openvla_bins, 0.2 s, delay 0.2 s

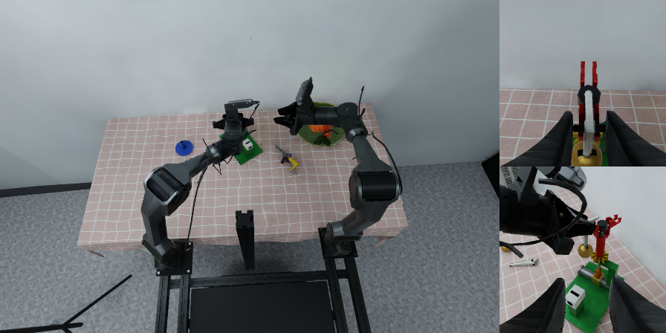R 102 -171 903, -84 -9 54, 37 -82 43, 32. L -63 -192 999, -7 -53 84, 100 -9 3, 21. Camera 1011, -2 -46 -89

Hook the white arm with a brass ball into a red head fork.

128 128 128 128 128 128 82 128 127 129 128 128 128 0
